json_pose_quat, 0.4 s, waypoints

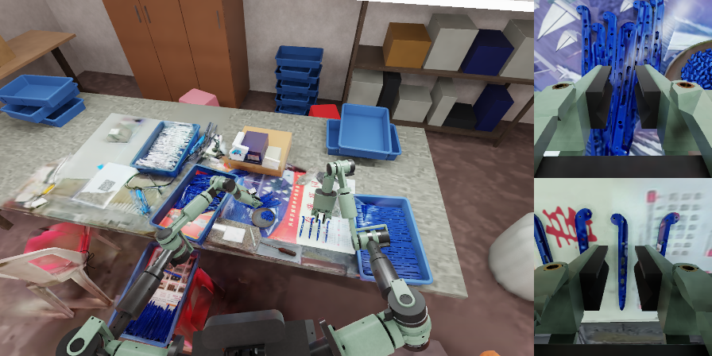R 557 -341 43, -11 4 -99, -33 -94 0, 21. L 710 -47 33, 22 -54 -81, -94 -34 -3, 19. Camera -127 -47 1181, 65 -4 -76, -9 -100 -3
{"right": {"position": [0.557, -0.341, 0.043], "rotation": [0.009, -0.985, 0.166, 0.056], "gripper": 0.021}, "left": {"position": [0.710, -0.047, 0.033], "rotation": [0.163, 0.775, -0.553, 0.259], "gripper": 0.019}}

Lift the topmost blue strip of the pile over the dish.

{"right": {"position": [0.559, -0.342, 0.060], "rotation": [0.008, -0.984, 0.169, 0.055], "gripper": 0.022}, "left": {"position": [0.708, -0.050, 0.034], "rotation": [0.162, 0.775, -0.553, 0.259], "gripper": 0.020}}
